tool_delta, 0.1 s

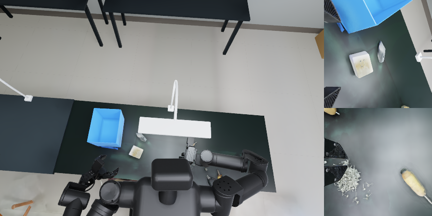R 175 1305 132, -8 100 -6, 97 6 -23, 13. L -289 1192 127, 45 72 53, 77 0 -64, 108. Camera 1382, 1 92 38, 100 -2 0

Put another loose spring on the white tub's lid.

R504556508494508484502 L500500500
